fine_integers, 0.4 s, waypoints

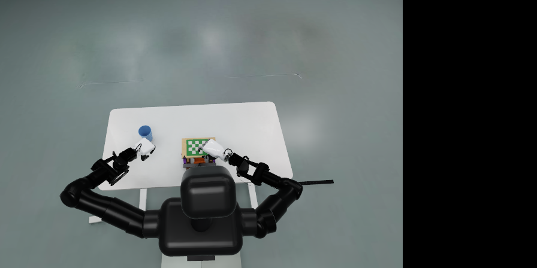R 377 -4 183, -12 76 -64, 71 52 48, 27, tips -45 123 184, -47 171 203, -49 123 148, -68 130 138, -88 137 128. L 383 281 169, -10 -15 -98, 82 -57 0, 12, tips 36 116 189, 39 166 199, 43 125 148, 65 130 140, 85 134 133. Camera -90 -7 1309, 47 0 -88, -1 -100 0
37735,-406,18288,-9013,-23450,-10188,2700,-4466,12251,18363,-4723,17099,20287,-4920,12341,14850,-6826,13004,13769,-8751,13678,12780,38275,28109,16922,26999,14105,-2425,1163,3628,11630,18870,3911,16631,19917,4329,12496,14767,6459,13018,14046,8542,13421,13296

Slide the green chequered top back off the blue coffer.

37175,936,16958,-8843,-23163,-9739,3333,-4463,12321,18331,-4728,17067,20284,-4920,12341,14850,-6826,13004,13769,-8750,13677,12780,38233,29198,16840,26964,14164,-2381,1078,3628,11574,18876,3912,16677,19926,4327,12496,14763,6459,13018,14046,8542,13421,13296
